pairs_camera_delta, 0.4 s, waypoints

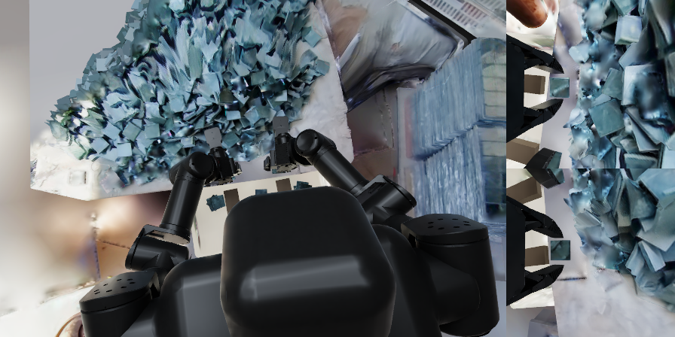R 94 -5 1193, 0 21 98, 100 -5 2, 63. L -94 22 1189, 1 15 99, 96 -26 3, 60. Camera 1166, 0 -25 -97

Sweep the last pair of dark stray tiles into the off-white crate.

R: position x=+8 y=+1 z=+2 rotation rx=-0.2 ry=-0.9 rz=-4.0 grip=-13 | L: position x=+13 y=+0 z=+1 rotation rx=+0.1 ry=-0.7 rz=-4.8 grip=-9
